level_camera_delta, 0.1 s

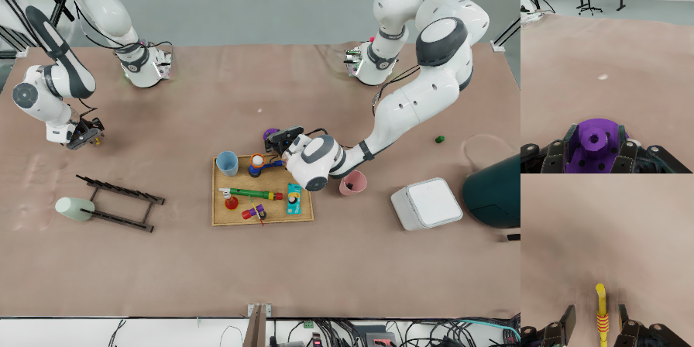R -713 906 497, -11 98 15, -77 1 -63, 46. L 41 903 503, -34 52 78, 92 2 39, 42. Camera 933, -2 94 34, 100 2 0

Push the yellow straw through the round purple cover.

R501508491499500500499 L499499495499500498499
